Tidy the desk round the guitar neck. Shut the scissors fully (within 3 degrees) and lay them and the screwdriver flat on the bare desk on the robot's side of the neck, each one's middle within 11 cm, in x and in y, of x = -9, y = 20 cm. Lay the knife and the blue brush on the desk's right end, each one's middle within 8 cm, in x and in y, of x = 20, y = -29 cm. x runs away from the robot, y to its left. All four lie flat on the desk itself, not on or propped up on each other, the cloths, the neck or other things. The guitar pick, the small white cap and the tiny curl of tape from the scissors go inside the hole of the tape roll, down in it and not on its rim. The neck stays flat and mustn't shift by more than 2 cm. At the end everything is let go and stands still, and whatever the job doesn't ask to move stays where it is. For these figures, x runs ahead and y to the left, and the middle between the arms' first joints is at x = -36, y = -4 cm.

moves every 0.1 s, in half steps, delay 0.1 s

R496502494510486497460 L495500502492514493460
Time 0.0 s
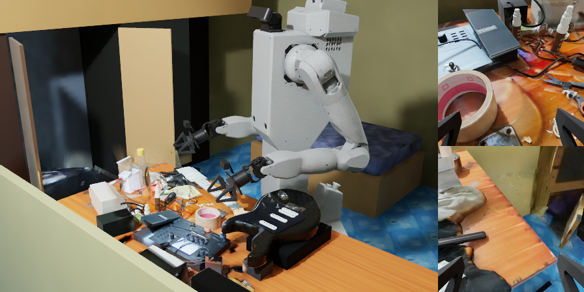C520 R447700769413539471468501595088e599686814 L491703649414541468466501594090e638685709

R491506488521474495460 L491502507485526484460
R487504489527466497460 L488500504480534480463
R478496490526466499474 L486492497479534482484
R481498489527466497490 L487494502479534482500
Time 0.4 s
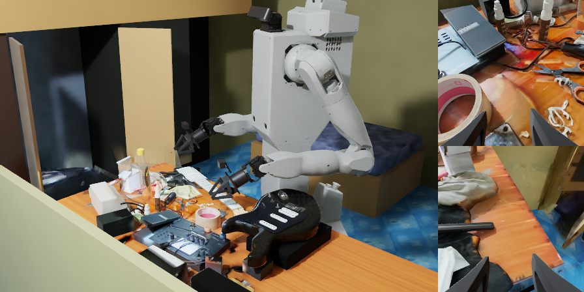C520 R447701766421546461453493588036e591686826 L490704651415547479482512598040e640685695

R481500489527466497500 L487496506479534482500
R480500491526466499500 L487496506479534482500
R480502491526468499500 L487496502477534481500
R480502491527468497500 L486496497477534481500
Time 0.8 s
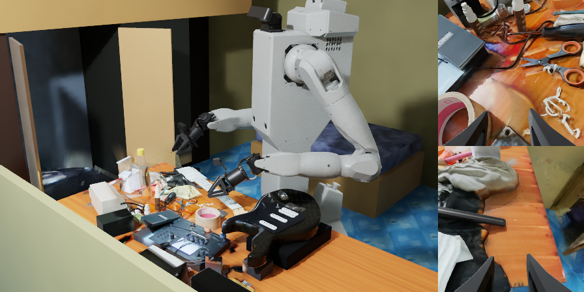C520 R446702763433556451433483572030e576684842 L487704653418556492507525597039e639683673

R480500491527466497500 L485496499479534482500
R477498494528466499500 L486496497479534482500
R474498495528466499500 L486498497477534481500
R474498495528466499500 L488498493477532481500
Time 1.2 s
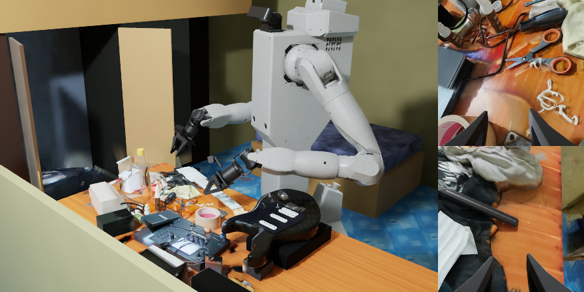C520 R445703759449567447417477551030e557679855 L485703656424565503533534588039e634677651

R472496496528468499500 L486498493477532481500
R471494498525468501500 L484496490477532481500
R469494497525468501500 L483496489477532481500
R469494497525468501500 L481492487478532484500e439458423
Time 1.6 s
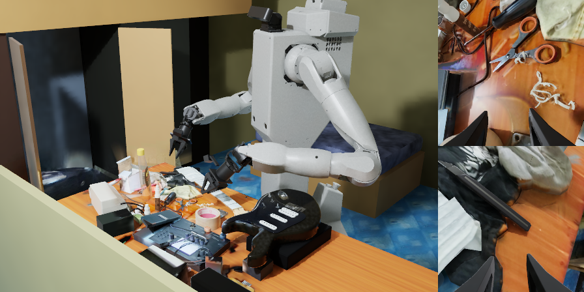C520 R445705756463576447408475529030e540672863 L484704658434575510554538575039e626670634

R468494495526468499500 L481492487478532484500e438460435
R468492495526466499500 L475492493478530484500
R466492494528464499500e398456493 L467492503481532482500
R464492493528462499500e402460484 L450490508481536482500e396482463
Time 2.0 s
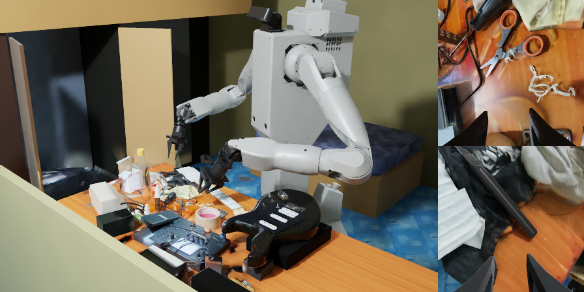C520 R443706754478586453403476502030e521664865 L482704660448584513575538554039e613662621

R465492492530460500500e401462475 L438490514480540480500e376488472
R463492491530458498500e403464469 L427492520479544475500e358494481
R463492491532456499500e403466461 L418494526478548473500e342494490
R461492490533456497500e404468453 L410494531475552470500e326494499
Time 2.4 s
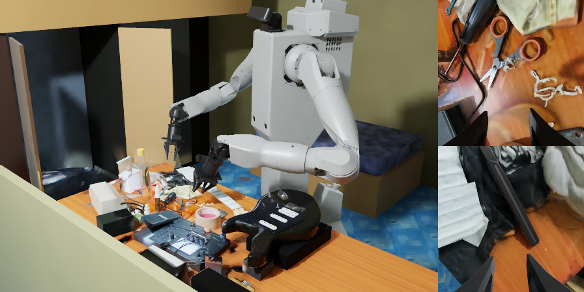C520 R442707751490592462404481479030e508659862 L476704661458590514586534538039e600660617

R462490488535454498500e407472445 L404492538473556469500e319494507
R462490486535454498500e409474440 L397492539472560466500e303488516
R464490481533452497500e411476434 L392492540470562464500e292482523
R464492481534452495500e416474433 L389490543469566463500e285472531
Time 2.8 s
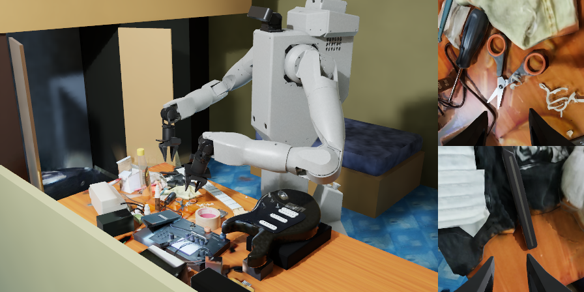C520 R440708750501597476411490456030e497656855 L469705666471595514595526519039e584661617

R464492483533454497500e420472433 L384488543467568463500e280464538
R467504486523468500500e442478449 L385488542465568462500e281454542
R470514489512482502500e465486468 L388486539467566463500e288446545
R477514494503496503500 L399484532469558468500e311442540
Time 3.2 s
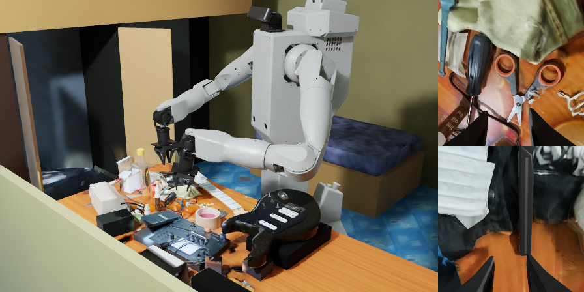C520 R437710747508599492424501436030e486653847 L460707671486598512599515496039e566659620

R489514502 L415494523473546475500e346446532
R492516505 L432502512479534482500e383452524
R494516504 L449508505485522488500e418460515
R496514505e492488504 L467506499491510495500e451470506
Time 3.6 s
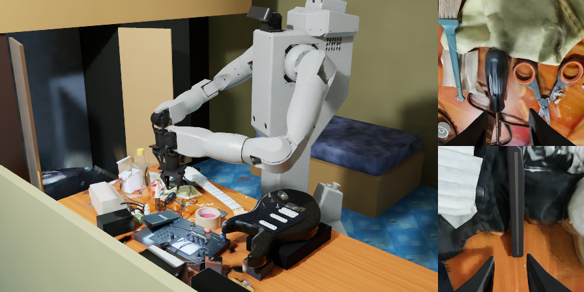C520 R436712747507599493424501435030e485653845 L451709675499600503597502475039e548654623

R495510502e490484505 L484504496
R492504505 L494508494
R478494507 L502518494
R482496508 L504518495e497488490
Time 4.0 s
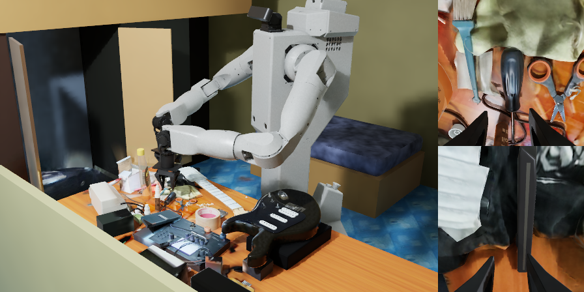C520 R438715746509599493425502434030e484652845 L447708676499600500596501472039e542651625

R489500507 L506516496e496484488
R489500507 L505512493
R489500507e492486505 L491496484
R489500507e492486505 L492496487
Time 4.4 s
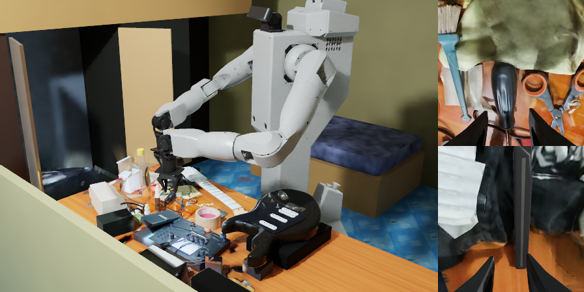C520 R437715746508599493424501434030e484652845 L449713678501600501595499470039e542650624

R489494507 L499500491
R490494505 L501502492
R492496504 L500502494
R492498504 L500502494
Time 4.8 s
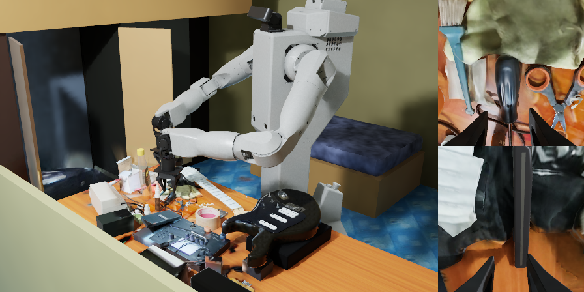C520 R437715747507600494424501434030e483651845 L448712677501600501596500471039e542649624

R492498504 L500502494
R494498504 L499502496
R495498502 L499502496
R495498502 L499500496
R495498502
R495498502
R495498502
R496498501
R496498501
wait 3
R489512500 L503514499
R478524503 L503526499
R483528500 L503534499
R496526494 L505534504
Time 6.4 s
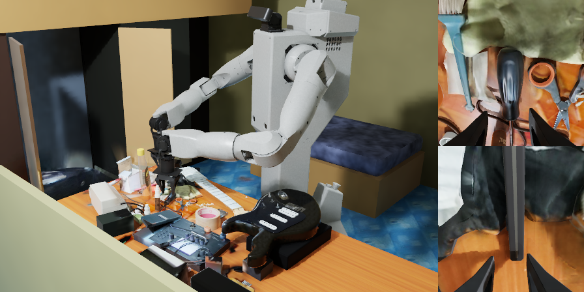C520 R432718749506600494423501436030e483650845 L447713675499600500596501472039e542650624

R505520493 L508530507
R509518493 L506524506e498496499
R508518495 L502516507e494494498
R507520498 L502514505
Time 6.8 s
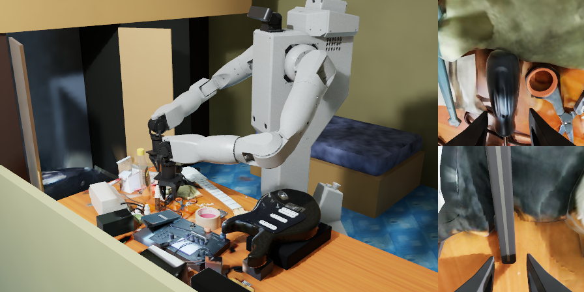C520 R431719748506600493423500436030e483651844 L449720674501600500596499472039e543651624

R508514496501498498494 L495500502501500503494
R510510497501498498494 L497498503502500501494
R508506496500498500487 L500498506500500500487
R508506496500498500487 L500500506500500500487
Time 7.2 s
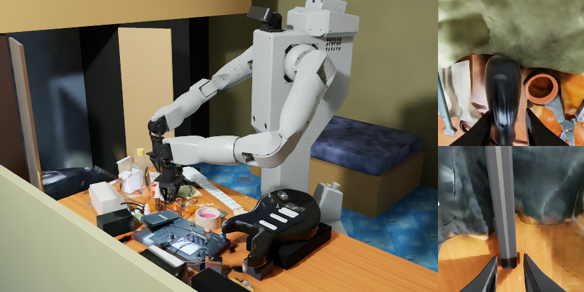C520 R431721748506600493423500436023e483652844 L449721674500600500596500472031e543650624

R508506496501498498488 L500500506502502501487
R507506498501498498491 L500500506502502501487
R508506496501498498492 L502500505500500500494
R508506496501498498495 L502500507500500500494
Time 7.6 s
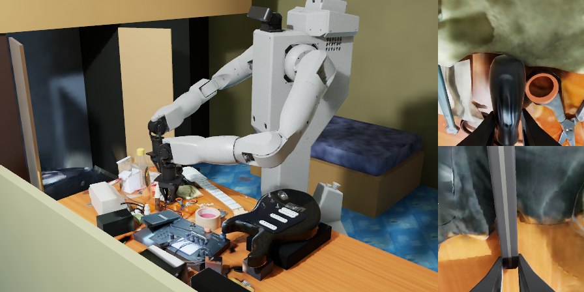C520 R431721748506600493424500435014e483652844 L448721674500600500596500472025e543650624

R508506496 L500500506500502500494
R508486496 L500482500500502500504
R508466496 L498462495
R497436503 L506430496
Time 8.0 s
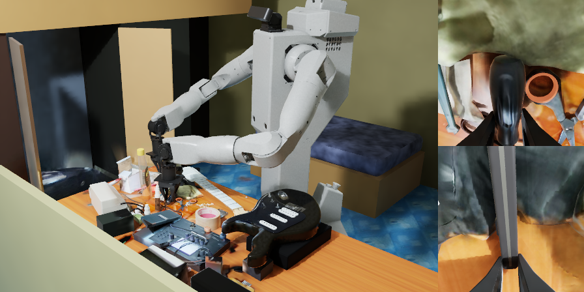C520 R432720748507600494424501435014e483651844 L449720674501600500596499472025e543649623

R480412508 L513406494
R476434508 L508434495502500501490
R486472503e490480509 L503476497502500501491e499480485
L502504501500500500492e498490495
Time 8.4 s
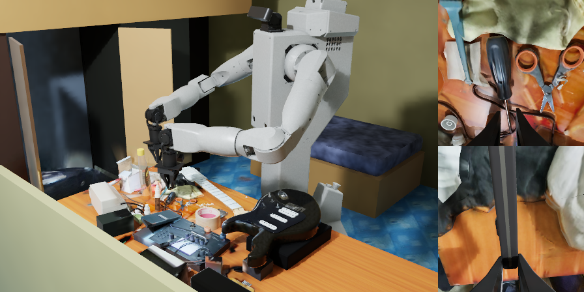C520 R428707749506600493424500435014e480647846 L450706673500600500596500471015e543645619

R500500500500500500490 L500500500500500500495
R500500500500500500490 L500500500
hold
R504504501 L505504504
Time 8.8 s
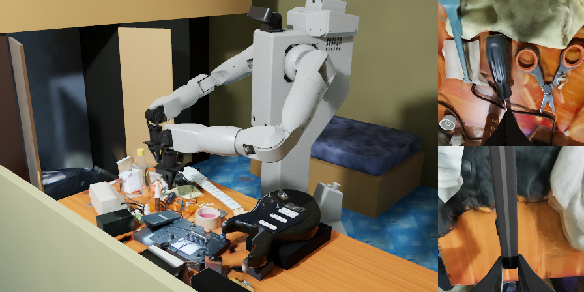C520 R429708749506600494424501435014e480646846 L450706673500600500596500471000e543643618

R504502501 L503502503
R504502499 L501502503
R504502499 L501502504
R504502499 L502502505
R504504501 L502500505
R504502501 L501500504
L501502504
L502502505
R494506500501484503490 L498512516501492498533
R486508497502468505490 L495522526501484498533
R481506495502458507490 L495528526501484498526
R475504493501460509490 L497532531503490497506
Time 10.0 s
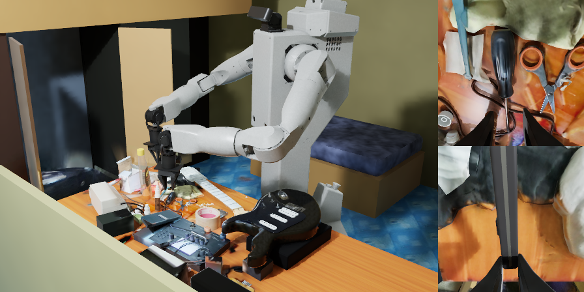C520 R429709750506600495432500427014e479645846 L449707672499600499598500478028e543644619

R478504490499460508490 L501530522e490502509
R480506491502460507490 L502528511e492496504
R479506493502460507490 L504518506
R476504489501460509490e484484490 L495502502
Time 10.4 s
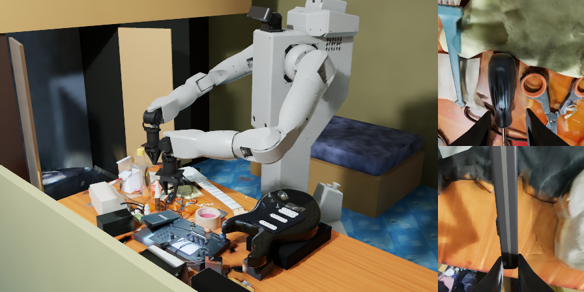C520 R424710750502600497455498411014e478644844 L450714676502600500598498482033e541646621

R476502489499458508490e484484490 L495498502
R476500491502458507490 L499500504
R475502493501460509490 L499500504
R477504492501460509490 L501500504
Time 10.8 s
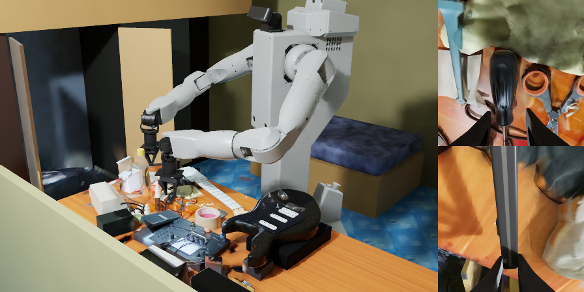C520 R420711749498600497483497402014e475642843 L449715676502600500598499482033e541646621

R482508491502460507490 L499500504e493488495
R479506493502460507490 L499500504e493488495
R477504492502460507490
R479504493502460507490 L496496499
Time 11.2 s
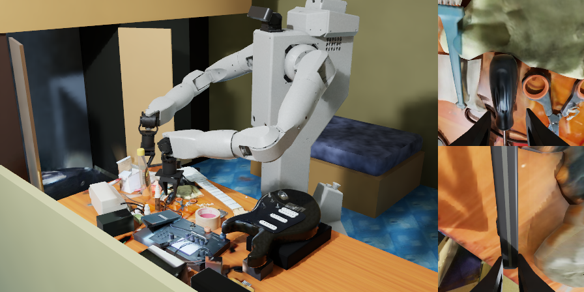C520 R415713748492600496514497401014e474640842 L449715676502600501598499482033e540644621

R482506491502460507490
R484508492502460507490
R488518493501472504490
R493522495501486503490e484478492
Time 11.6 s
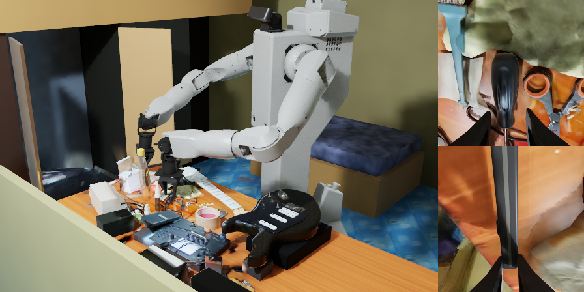C520 R411714747489599494540499408014e473639841 L449715676501600501598499482033e540644621

R498524495e480472491
R492510493 Le496488494
R484498492 Le496488494
R493504491 L498496499
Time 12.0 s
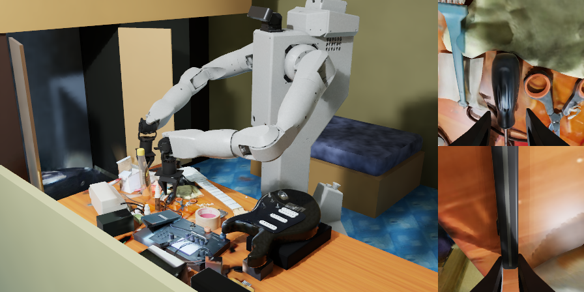C520 R411719748489599495544500410014e470636840 L449715677501600500598499482033e540644621

R502514494e486478493 L498494499
R504516495e482472491
R497510497
R491500495499498502515
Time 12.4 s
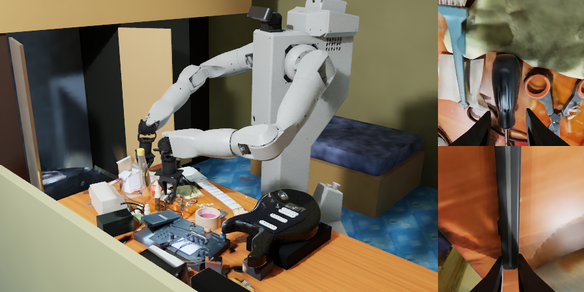C520 R410721747488599495544501410014e469633839 L449715677501600500598499482033e539643621

R502504494500498500515
R504502495500498500513
R504502495
R504502495
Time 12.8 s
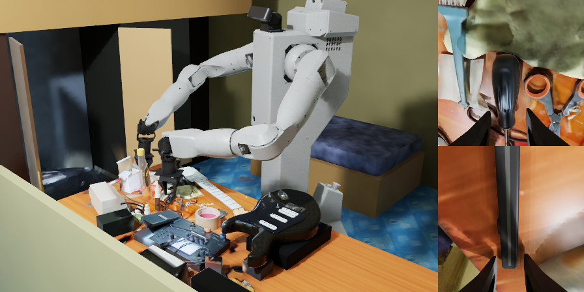C520 R409721747487599494544500410026e468633839 L449715677501600500598499482033e539643621

R504504495
R504502495
R503502497
R503502497
R503504497
R503504497
R504502495
R504500495
R503502497
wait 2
R503484499 L499516497
R501466498 L496530494
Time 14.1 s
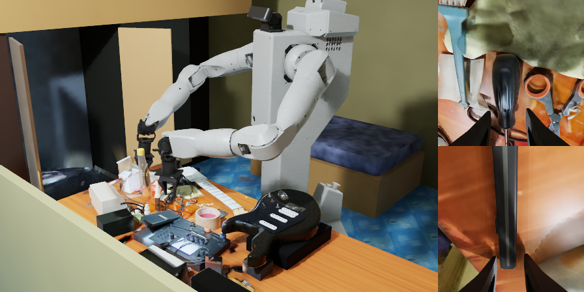C520 R409721747487599494544500410026e468632839 L449715677501600500598499482033e539643621

R505442498501506498500 L497534497
R503424499501512496500e487456512 L502530501
R496438501498510499500e488458510 L505522508
R494456498499520497500 L506518506
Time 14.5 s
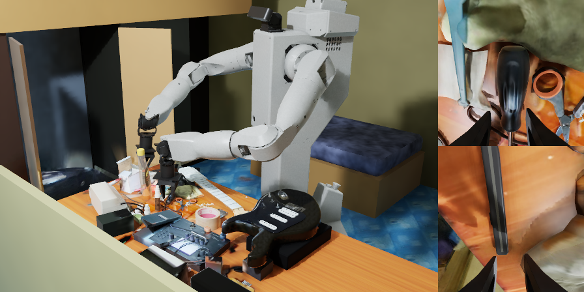C520 R412712745491599495541499409026e467629840 L447718675500600500599500483033e539644621

R503472499503534492500 L503516503
R518482496503538486500 L502512501500502500493
R519478490502538488500 L503510503500502500493
R518478485502538490500 L503508503500502500486
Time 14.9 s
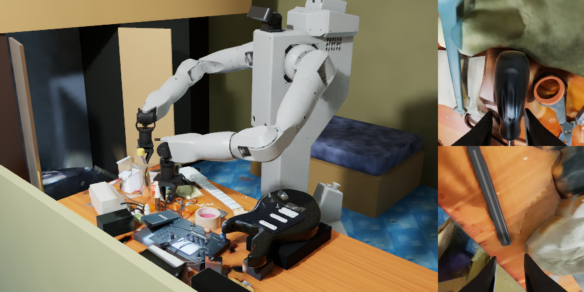C520 R414708746495600498523499403026e465626840 L447720675500600500599500483031e539645622

R518476485502538490500 L503506503500500500486
R518476485500538487500 L503506503500500500486
R517478487500538487500 L503506503500502500487
R510486491500522494500 L503506503501502498493
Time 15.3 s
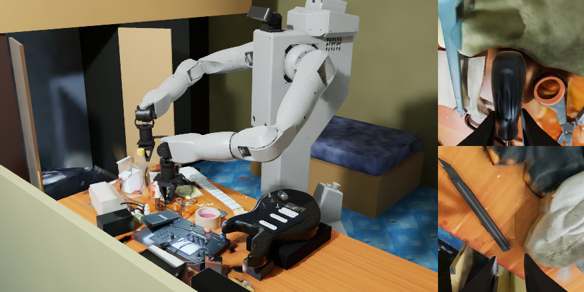C520 R418703744504600500492500400026e465626838 L447720675500600500599500483025e539645622

R505496498501506498500 L503506503500502500493
R503498499 L503506503500500500493
L503506503
L503486499
L503466497
